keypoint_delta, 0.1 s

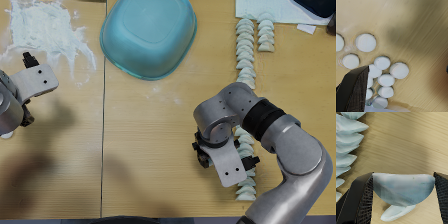R 183 780 39, 22 91 -36, -93 7 -37, 42. L -202 755 137, 2 100 0, 51 -1 -86, 56. Camera 865, 10 98 17, 99 -10 0

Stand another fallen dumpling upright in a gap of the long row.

R542490508471519569476521586 L500500500502500496497500503
